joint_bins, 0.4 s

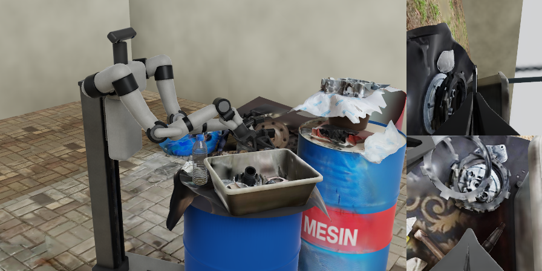R joints -20 -11 -33 -93 1 78 -3, 549 105 110, 51 30 -81, 62 -78 10, 0. L joints -8 -13 42 -85 57 66 -8, 605 222 79, 88 -45 -17, 11 -16 98, 4. Camera 961 -1651 823, -32 88 -34, 94 34 0

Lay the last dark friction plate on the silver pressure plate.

128 128 128 128 128 128 128 0 126 124 118 136 118 117 128 0
